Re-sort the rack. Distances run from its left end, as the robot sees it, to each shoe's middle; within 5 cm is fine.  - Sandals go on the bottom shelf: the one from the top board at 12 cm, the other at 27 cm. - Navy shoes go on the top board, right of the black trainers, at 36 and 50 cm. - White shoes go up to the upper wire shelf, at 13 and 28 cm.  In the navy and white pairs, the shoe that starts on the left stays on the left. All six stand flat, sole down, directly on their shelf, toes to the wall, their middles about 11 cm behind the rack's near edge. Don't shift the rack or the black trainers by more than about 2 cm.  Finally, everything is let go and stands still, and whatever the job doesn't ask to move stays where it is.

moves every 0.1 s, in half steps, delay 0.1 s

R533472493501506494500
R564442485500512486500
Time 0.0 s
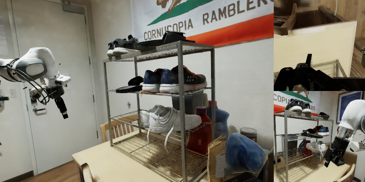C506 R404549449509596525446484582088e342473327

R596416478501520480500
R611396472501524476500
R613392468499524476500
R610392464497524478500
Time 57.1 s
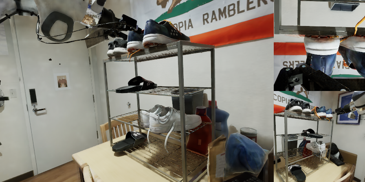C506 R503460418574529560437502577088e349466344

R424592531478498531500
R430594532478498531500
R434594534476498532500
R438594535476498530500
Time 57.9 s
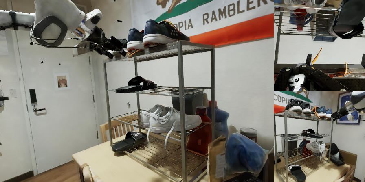C506 R483481434559555558429501571088e340469349

R464592542475502526500
R479572525481504521500
R485568522482504519500
R488566518482506519500
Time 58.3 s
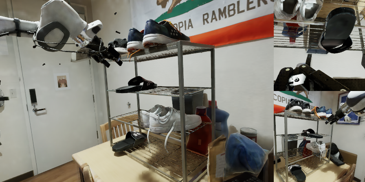C506 R478490441553564555427501569088e340468352

R486564518482506519500
R492552511484506516500e514494516
R493546509486506514500e514494514
R495540507488506514500
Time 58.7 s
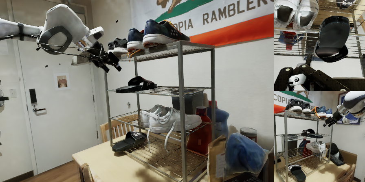C506 R476496445550568553427501568088e341468353

R491538509488504514500
R491536509488504514500
R491534509488504514500
R493530509490504514500
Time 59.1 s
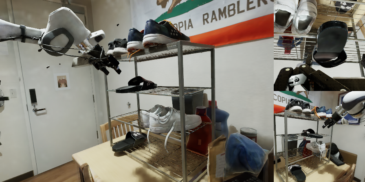C506 R474500447548571551426501568088e342467354

R495530509490506512500
R495530507490506512500
R497526505490506512500
R498520500492506511500
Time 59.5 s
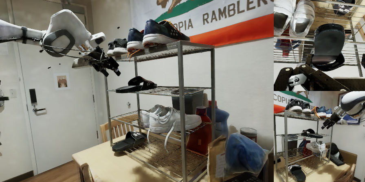C506 R473502449546573550426501567088e343467354

R501516496491506509500
R501516494491506509500
R501516492491506509500
R501516492491506509500
R501516492491506509500
R501516492493506509500
R503516492493506509500
R503516492493506509500
R503516492493506509500
R503516492493506509500
R503516492493506509500
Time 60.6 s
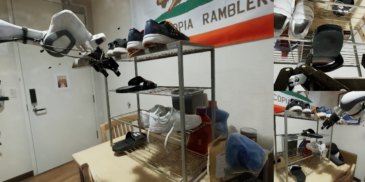C506 R473503450546574550426500567088e343467355

R503512493493506507500
R503508495495504505500
R502504498
hold
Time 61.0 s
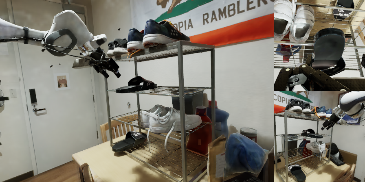C506 R473504449544576548427499568088e344466355

hold
hold
hold
R509526507496502503500
R516552514495500505500
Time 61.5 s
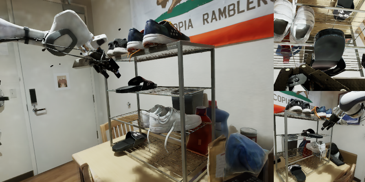C506 R473505449544577547427500569088e345466356

R525574521493500505500
R532586526493498507500
R538588529493500505500
R541584531494500503500
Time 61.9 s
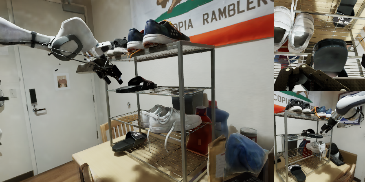C506 R475513451540580544427499568088e348465358

R544562536
R544540540
R542516540
R540504541
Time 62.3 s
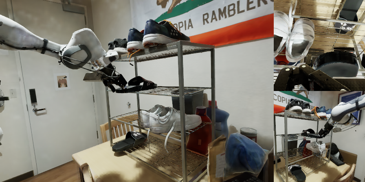C506 R480525455538583541427500568088e358463362

R535496535
R531496532
R523496523
R517496518
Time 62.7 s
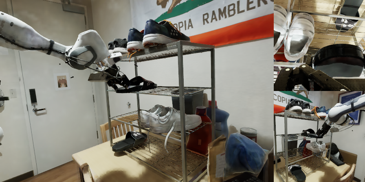C506 R484525459537583541427499568088e363462364

R512496512
R509496509
R509498507501500496460
R509500507501500496460
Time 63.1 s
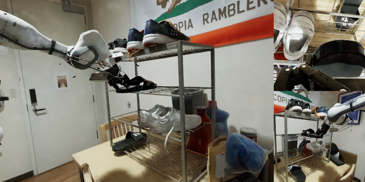C506 R485525460537583541427499568087e365462365

R507500505501500496460
R507500505502500498460
R507502505502500498460
R507502507502500498460
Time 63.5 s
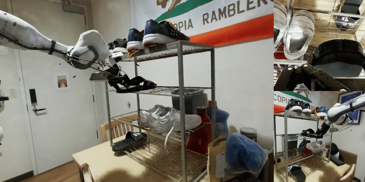C506 R485525460538583541427500568084e365462365

R502478502
R498454498
R493434495
R488418490
R486434488
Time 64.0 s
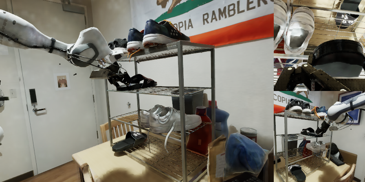C506 R485520461538583542427500568084e364462365

R488454488
R490476489
R492488489
R495492491
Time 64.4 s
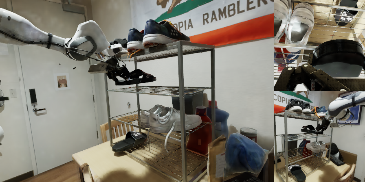C506 R485515461538582542427500568084e363462364

R495490491
R495490491
R493490491
R493490491
R493490491
R495490491
R495490491
R493490493
R493492493
R493492495
